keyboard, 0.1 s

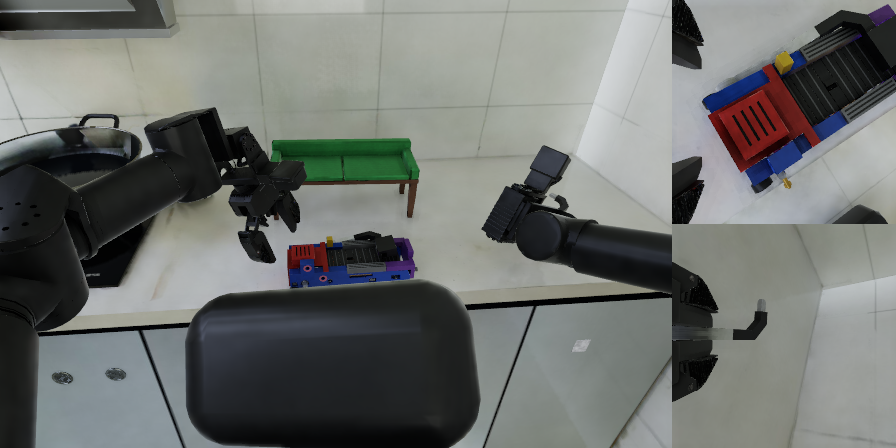R 461 486 757, 67 41 62, 65 8 -76, 12. L -102 505 675, 33 94 9, -40 23 -89, 76. Camera 562, 0 55 83, 100 0 0

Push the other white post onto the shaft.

R> a5 r1 s5 q1 x12 L> a1 r6 k1 q1 l1 x42
